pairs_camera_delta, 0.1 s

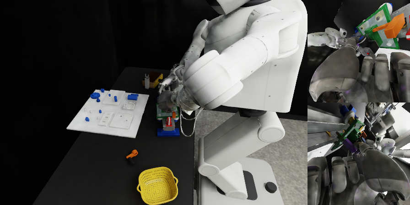R 73 -18 1018, -2 93 -37, 100 2 -1, 14, tips -41 -84 194, -41 -104 195, -24 -78 97, -5 -82 91, 16 -87 80. L 77 1 969, 16 29 94, -98 15 12, 55, tips -51 64 199, -50 129 200, -25 77 99, -5 79 94, 14 83 84. Camera 733, 0 -79 -61

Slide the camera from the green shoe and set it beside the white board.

R: grip=-14 | L: position x=-1 y=+2 z=-1 rotation rx=-0.4 ry=-0.2 rz=-0.3 grip=-44
